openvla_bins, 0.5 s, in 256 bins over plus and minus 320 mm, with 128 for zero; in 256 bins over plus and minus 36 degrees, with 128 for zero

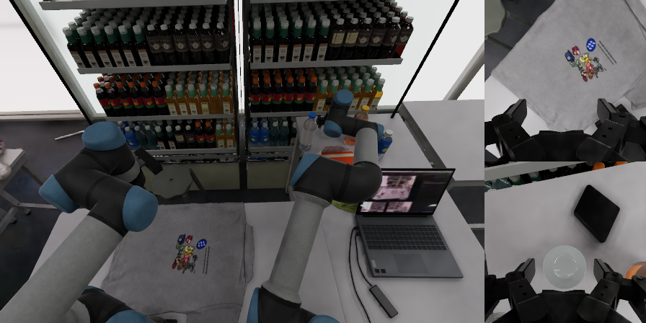R 449 -179 1321, 9 30 95, 98 14 -14, 73. L -297 126 766, 1 63 78, 74 52 -43, 85. Camera 987, -2 -64 -77

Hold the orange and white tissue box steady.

128 128 128 128 128 128 218 128 128 128 128 128 128 255
